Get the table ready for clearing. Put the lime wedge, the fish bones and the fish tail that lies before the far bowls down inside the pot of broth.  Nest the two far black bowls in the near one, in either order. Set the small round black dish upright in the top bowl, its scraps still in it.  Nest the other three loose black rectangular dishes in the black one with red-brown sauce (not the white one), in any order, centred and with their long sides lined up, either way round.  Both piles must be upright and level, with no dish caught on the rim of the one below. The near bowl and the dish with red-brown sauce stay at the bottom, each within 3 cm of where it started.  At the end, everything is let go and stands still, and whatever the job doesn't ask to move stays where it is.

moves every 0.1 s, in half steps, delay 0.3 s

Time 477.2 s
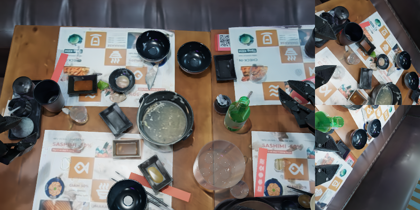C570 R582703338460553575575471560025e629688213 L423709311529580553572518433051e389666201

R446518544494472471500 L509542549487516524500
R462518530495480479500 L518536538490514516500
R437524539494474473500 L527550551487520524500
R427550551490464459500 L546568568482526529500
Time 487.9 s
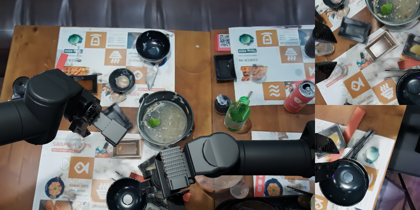C570 R495741278477597496405477480019e596675277 L453730316497600503438501422038e405618263

R525468634503544504500 L438484491497516496500e470524460
R535468630503546506500 L473490498500508498500
R545468627503550506500 L488494504
R558466619501552504500
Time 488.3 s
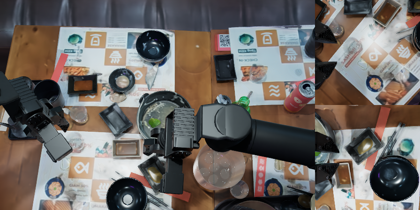C570 R498735304475597504404474508021e599672277 L432725311499600500420499440038e393621248

R568468609501552504500
R583468601503554506500
R594470592501554506500
R603482582501552504500
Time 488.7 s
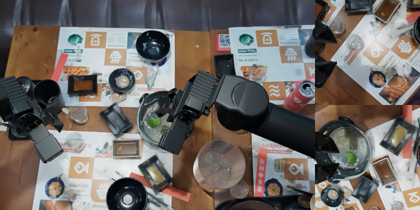C570 R508729328475596514413471541021e601671277 L430724311500600500419500441038e392622246

R608494577501550504500
R609522569501550504500
R607542567501552506500
R597570555501550504500
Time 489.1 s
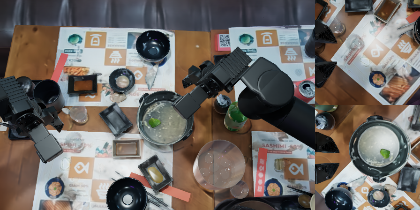C570 R527725346479595523436469570021e607670274 L430724311500600500419500441038e392622246

R592584547501548504500
R580588537499542504500
R574582536499540504500
R552560527498530502500
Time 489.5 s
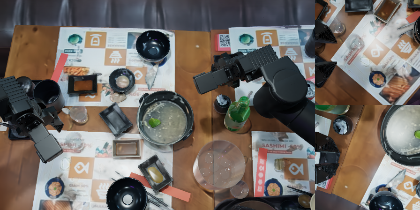C570 R547735360485594531466466588021e610674270 L430724311500600500419500441038e392622246

R535542517498520502500
R514516510500510502500
R507504503
R498496502
